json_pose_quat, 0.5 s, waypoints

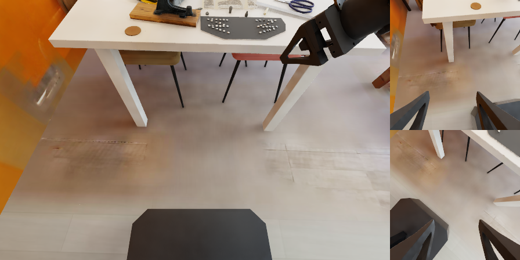R 514 -172 172, 41 34 -84, 64 -77 0, 60. L 409 450 179, 73 -13 -67, -17 -99 1, 64. Base. Camera 218 23 383, 50 0 -87, 0 -100 0
{"right": {"position": [0.514, -0.172, 0.172], "rotation": [0.095, -0.904, -0.325, -0.262], "gripper": 0.060}, "left": {"position": [0.409, 0.450, 0.179], "rotation": [0.037, 0.912, -0.075, 0.402], "gripper": 0.064}, "base": [0.000, 0.000, 0.000]}

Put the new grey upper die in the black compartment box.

{"left": {"position": [0.410, 0.450, 0.179], "rotation": [0.037, 0.912, -0.074, 0.402]}, "base": [0.024, -0.006, 0.006]}
